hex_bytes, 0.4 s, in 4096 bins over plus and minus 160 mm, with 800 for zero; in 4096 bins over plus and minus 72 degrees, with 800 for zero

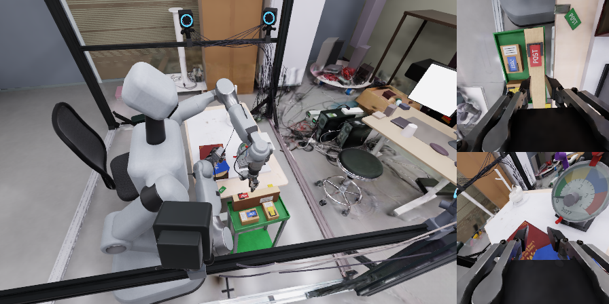R -32 933 929, 30 46 83, 74 44 -51, 41. L 133 949 659, 0 100 -2, -23 2 97, 27. Camera 1070, 1 71 71, 100 -1 0

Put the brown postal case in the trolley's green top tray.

8027FF7B18008008000165F28136007FD7FD7FB1FE
